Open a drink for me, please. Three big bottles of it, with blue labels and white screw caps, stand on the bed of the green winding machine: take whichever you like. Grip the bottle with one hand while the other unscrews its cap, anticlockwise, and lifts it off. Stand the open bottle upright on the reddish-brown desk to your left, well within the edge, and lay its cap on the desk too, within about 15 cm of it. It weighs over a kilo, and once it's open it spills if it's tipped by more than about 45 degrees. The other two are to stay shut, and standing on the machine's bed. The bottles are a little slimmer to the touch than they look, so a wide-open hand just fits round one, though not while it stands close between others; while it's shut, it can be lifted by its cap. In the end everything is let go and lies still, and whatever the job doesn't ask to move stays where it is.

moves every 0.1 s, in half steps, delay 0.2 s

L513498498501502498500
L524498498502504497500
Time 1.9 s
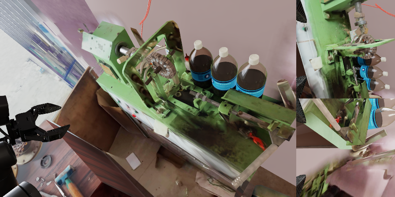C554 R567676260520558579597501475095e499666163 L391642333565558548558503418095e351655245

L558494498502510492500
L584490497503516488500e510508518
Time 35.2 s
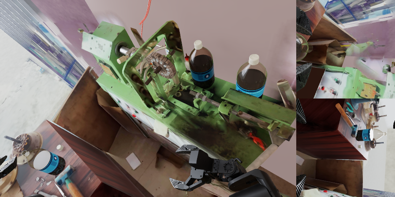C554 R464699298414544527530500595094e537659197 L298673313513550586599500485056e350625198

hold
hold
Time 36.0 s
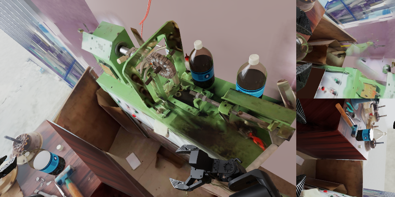C554 R464699298414544527530500595094e537659197 L297673313513550586599500485056e350625198

hold
hold
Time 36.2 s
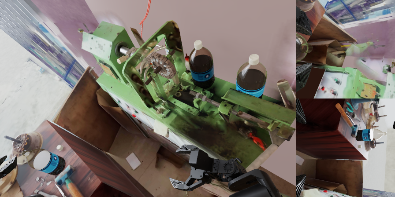C554 R464699298414544527530500595094e537659197 L297673313513550586599500485056e350625198

done
